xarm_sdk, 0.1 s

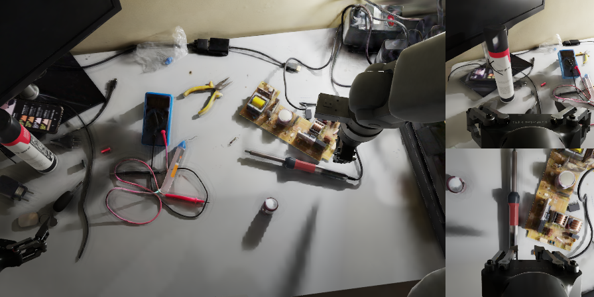R 379 -293 71, 2 -1 -100, 93 -36 3, 29. L 302 351 173, 79 -19 -59, -27 -96 -4, 102. Camera 88 -4 999, 34 -4 -94, -12 -99 0
right.set_servo_cartesian([378.5, -292.8, 71.3, 178.4, 0.2, 68.9])
right.set_gripper_position(241)
left.set_servo_cartesian([302.1, 351.0, 172.8, -175.8, -54.1, -18.9])
left.set_gripper_position(850)

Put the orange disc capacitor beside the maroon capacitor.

right.set_servo_cartesian([387.8, -314.8, 60.2, 179.1, 0.2, 69.1])
right.set_gripper_position(237)
